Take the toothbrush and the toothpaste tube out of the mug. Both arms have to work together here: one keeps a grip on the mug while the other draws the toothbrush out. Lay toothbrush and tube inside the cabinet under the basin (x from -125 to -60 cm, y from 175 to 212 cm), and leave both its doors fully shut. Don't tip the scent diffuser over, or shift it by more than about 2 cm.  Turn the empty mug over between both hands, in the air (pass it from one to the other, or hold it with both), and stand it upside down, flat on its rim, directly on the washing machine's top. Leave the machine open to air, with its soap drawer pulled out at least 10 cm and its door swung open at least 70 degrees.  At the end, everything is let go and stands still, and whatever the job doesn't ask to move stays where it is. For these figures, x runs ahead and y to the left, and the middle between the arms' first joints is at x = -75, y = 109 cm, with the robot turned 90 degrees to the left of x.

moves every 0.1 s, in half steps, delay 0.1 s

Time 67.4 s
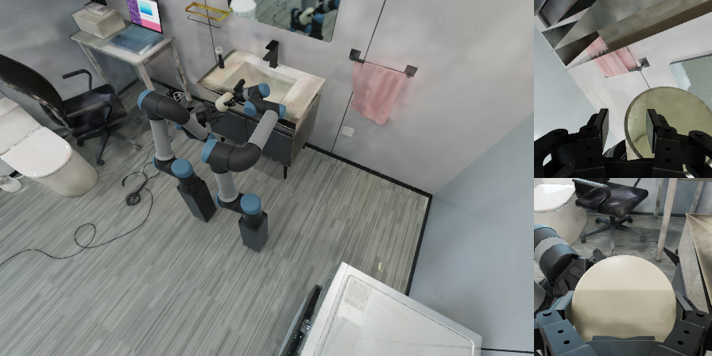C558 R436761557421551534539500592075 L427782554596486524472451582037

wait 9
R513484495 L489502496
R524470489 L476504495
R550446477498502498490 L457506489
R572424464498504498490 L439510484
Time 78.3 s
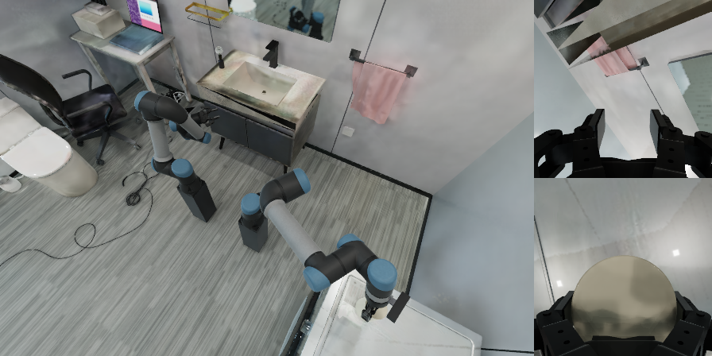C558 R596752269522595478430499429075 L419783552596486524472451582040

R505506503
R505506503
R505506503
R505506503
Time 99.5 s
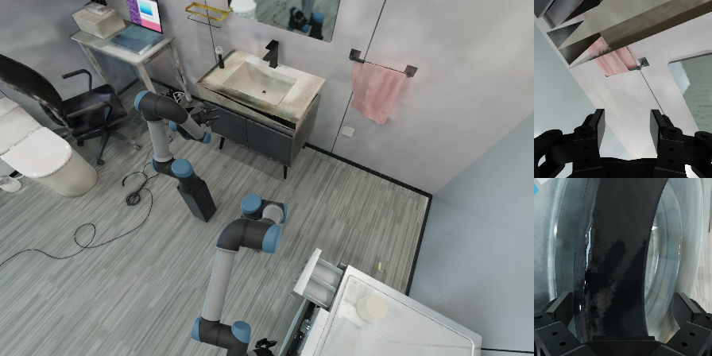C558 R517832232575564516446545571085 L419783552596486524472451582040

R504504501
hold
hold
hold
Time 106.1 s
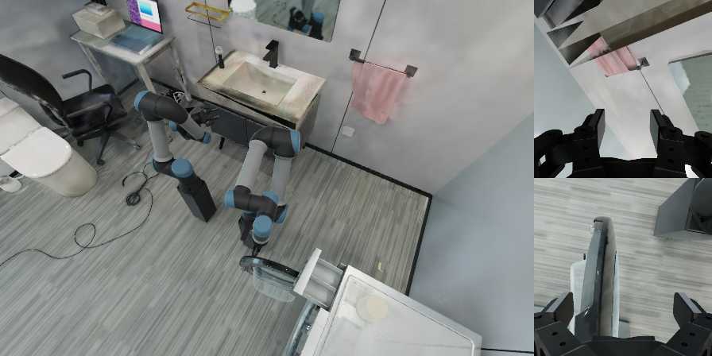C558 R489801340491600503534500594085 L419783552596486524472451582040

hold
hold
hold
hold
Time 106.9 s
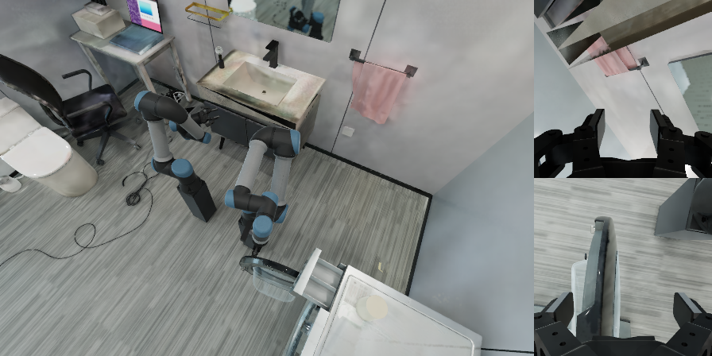C558 R489801340491600503534500594085 L419783552596486524472451582040

hold
hold
hold
hold
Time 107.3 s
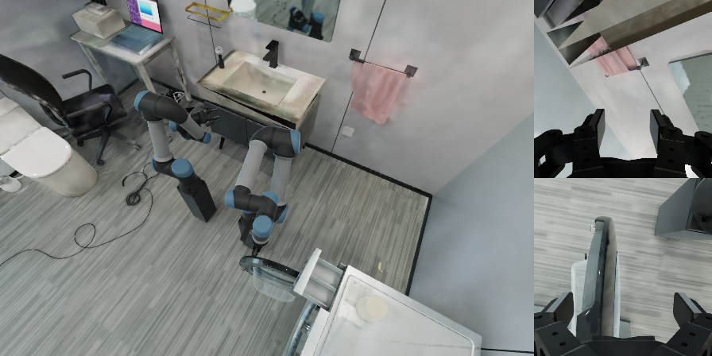C558 R489801340491600503534500594085 L419783552596486524472451582040

done
